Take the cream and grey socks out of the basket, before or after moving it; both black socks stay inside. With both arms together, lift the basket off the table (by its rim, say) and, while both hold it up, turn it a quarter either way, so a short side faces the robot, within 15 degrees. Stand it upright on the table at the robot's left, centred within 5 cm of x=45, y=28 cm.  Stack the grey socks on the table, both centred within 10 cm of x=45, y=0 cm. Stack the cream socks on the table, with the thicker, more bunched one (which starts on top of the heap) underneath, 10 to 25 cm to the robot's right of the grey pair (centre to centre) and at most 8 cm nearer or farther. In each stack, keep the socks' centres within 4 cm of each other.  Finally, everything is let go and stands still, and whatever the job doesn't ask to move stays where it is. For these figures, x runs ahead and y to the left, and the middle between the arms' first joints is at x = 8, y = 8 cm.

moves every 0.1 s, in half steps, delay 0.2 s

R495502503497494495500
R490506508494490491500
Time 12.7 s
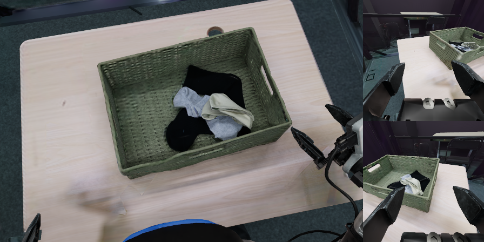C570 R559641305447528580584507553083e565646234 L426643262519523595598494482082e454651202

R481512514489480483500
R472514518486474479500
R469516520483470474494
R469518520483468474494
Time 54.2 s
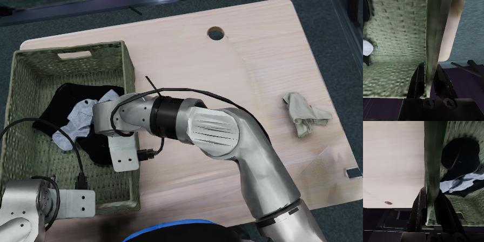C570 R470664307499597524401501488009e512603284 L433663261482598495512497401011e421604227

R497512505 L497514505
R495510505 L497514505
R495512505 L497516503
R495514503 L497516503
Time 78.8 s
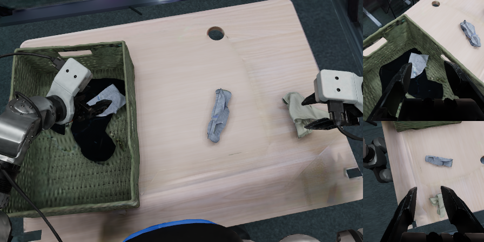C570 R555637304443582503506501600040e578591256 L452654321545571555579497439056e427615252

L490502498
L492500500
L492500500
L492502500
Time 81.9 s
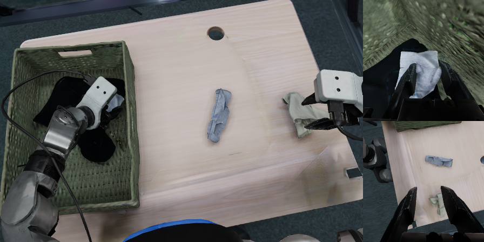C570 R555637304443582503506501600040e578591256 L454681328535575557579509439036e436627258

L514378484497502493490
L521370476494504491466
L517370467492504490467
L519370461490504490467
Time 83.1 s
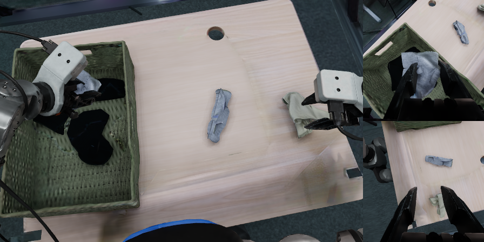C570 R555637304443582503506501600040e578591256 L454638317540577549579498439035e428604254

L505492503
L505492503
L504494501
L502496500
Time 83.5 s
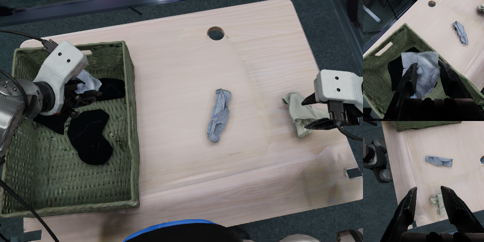C570 R555637304443582503506501600040e578591256 L455638317540577549579498438035e428604254

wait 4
L505502503e501502504
L524508511500506498490e509504514
L552516523500514498490e520510531
L579528531501522496490e533514546
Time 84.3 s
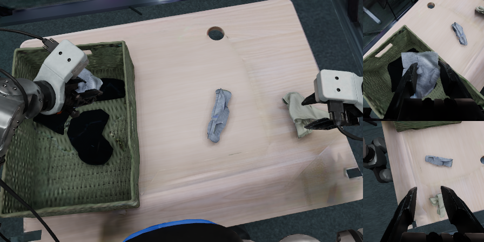C570 R555637304443582503506501600040e578591256 L458638319543576548577497436035e430605257

L601536536502528498490e546518555
L618542533504534501490e559520558
L633544528505536503490e569520558
L643546518505538503490e581520554
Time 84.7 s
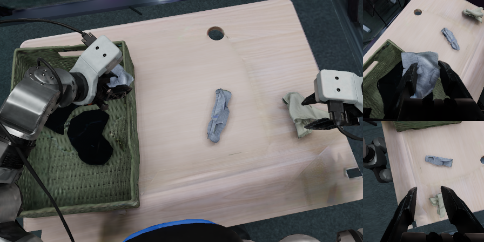C570 R555637304443582503506501600040e578591256 L479644324554574540563496422035e439608265

L648546505507540504490e586518547
L644544494509540504490e586516537
L637542480511540506490e586514527
L620536476513536507490e578514519
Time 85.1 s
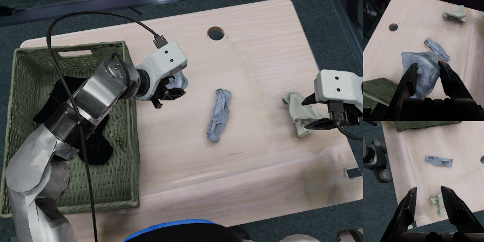C570 R555637304443582503506501600040e578591256 L504650324562573528543498410035e452611272

L602530473511532506490e569512511
L576522477509524506490e554508505
L546516485507516506490e535504501
L518510494505508503490e514500501
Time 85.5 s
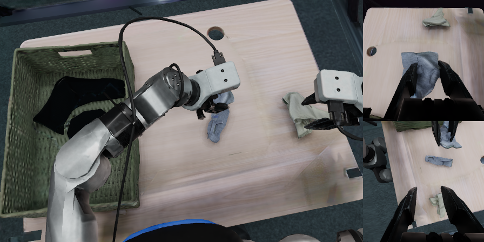C570 R555637304443582503506501600040e578591256 L524655318566573518523504403035e464613275

L502506498
hold
hold
hold
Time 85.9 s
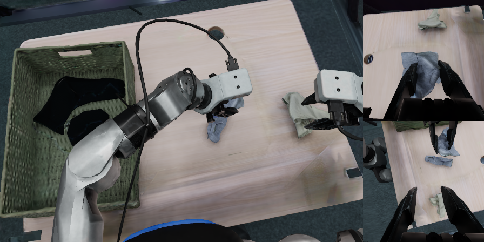C570 R555637304443582503506501600040e578591256 L527656318566573518520506402034e467614276

hold
hold
hold
hold
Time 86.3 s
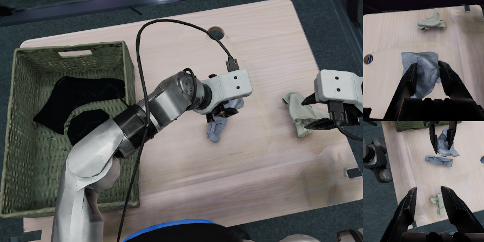C570 R555637304443582503506501600040e578591256 L526657318566573518520506402034e467614276

hold
L500514500
L500530500
L500552500
L500560500
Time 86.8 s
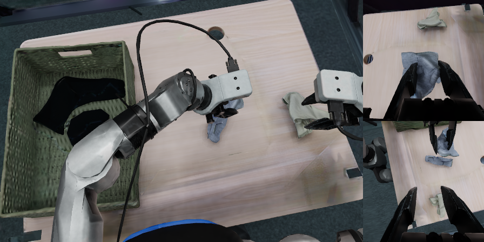C570 R555637304443582503506501600040e578591256 L527658318566573518520506402034e467615275

L500556500
L500536502
L500530502
L500530500
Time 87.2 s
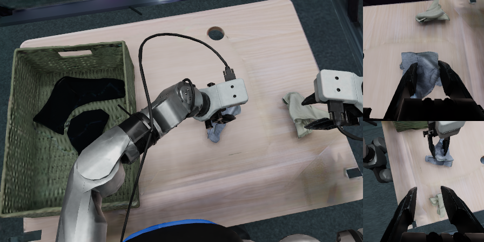C570 R555637304443582503506501600040e578591256 L526667318566573518520506402034e468620275

L501534496
L501528496
L501524496
L501520496
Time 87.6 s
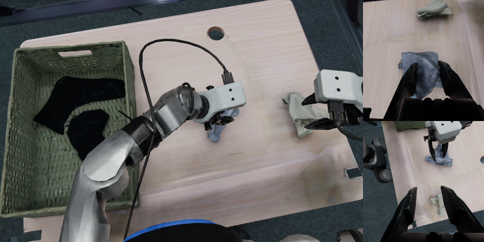C570 R555637304443582503506501600040e578591256 L526671318566573519521507402034e469622274

L501520494
L501520494
L501520494
L501520494
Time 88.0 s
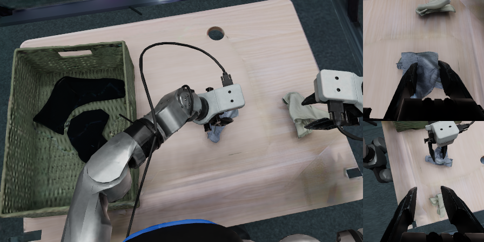C570 R555637304443582503506501600040e578591256 L526673319566573519521507403034e470623274

L501516494
L501512494
L501508494
L502508492
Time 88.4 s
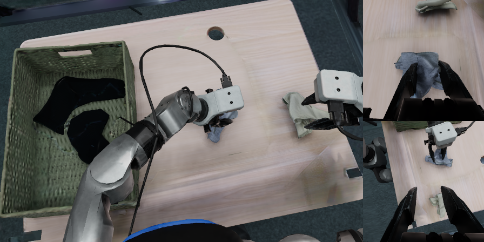C570 R555637304443582503506501600040e578591256 L526674319566573520521507403034e471624273

L502508492
L502508492
L499508496
L499506496
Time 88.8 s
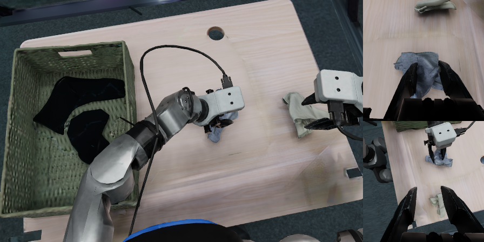C570 R555637304443582503506501600040e578591256 L526675318566573519520507402034e471624273

L500502498
hold
hold
hold
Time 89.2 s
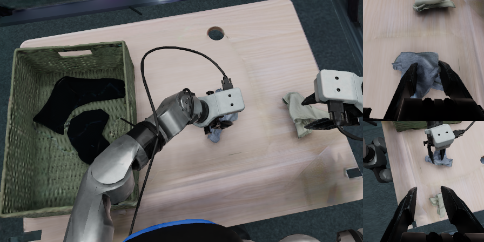C570 R555637304443582503506501600040e578591256 L527675318566573518520507402034e471625273

L499500506500500500516
L498500510500500500516
L496480511500498500514
L497458505
L495428497500492500500
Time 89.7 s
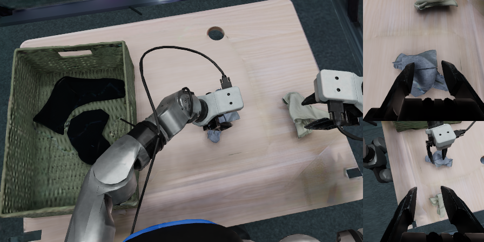C570 R555637304443582503506501600040e578591256 L526675319565574518521506402049e471623273

L491410492498484498500
L487418485495472495500
L490434481493464492500
L483446484494458491500
